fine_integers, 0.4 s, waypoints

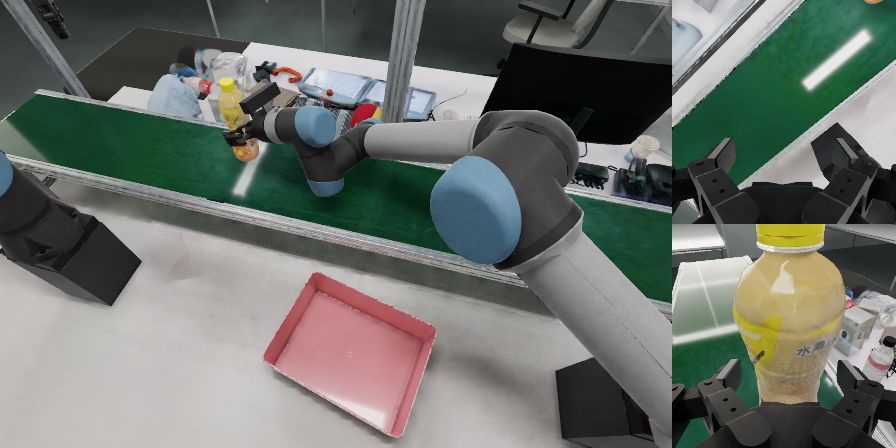R 370 311 304, 34 84 -43, 93 -37 0, 85. L 323 631 518, -2 0 -100, -66 -75 1, 85. Camera -215 -97 844, 55 15 -82, 26 -97 0
36982,31062,30450,-18568,-12564,-11763,8497,32279,63128,51838,29371,-10976,-219,8494

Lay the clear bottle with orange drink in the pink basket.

37149,31520,30429,-18557,-12523,-11781,8497,32271,63131,51824,29371,-10976,-224,8493
